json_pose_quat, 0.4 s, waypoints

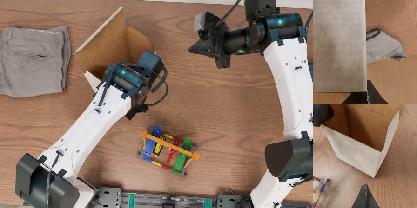R 391 -34 301, 6 81 -58, 100 -9 -2, 0. L 305 206 220, 35 57 -74, -83 56 4, 3. Camera 48 39 921, 29 2 -96, 6 -100 0
{"right": {"position": [0.391, -0.034, 0.301], "rotation": [0.316, -0.660, -0.596, -0.331], "gripper": 0.000}, "left": {"position": [0.305, 0.206, 0.220], "rotation": [0.307, -0.432, 0.827, 0.186], "gripper": 0.003}}

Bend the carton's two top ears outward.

{"right": {"position": [0.406, -0.002, 0.297], "rotation": [0.316, -0.703, -0.540, -0.338], "gripper": 0.048}, "left": {"position": [0.304, 0.206, 0.219], "rotation": [0.311, -0.439, 0.824, 0.179], "gripper": 0.000}}
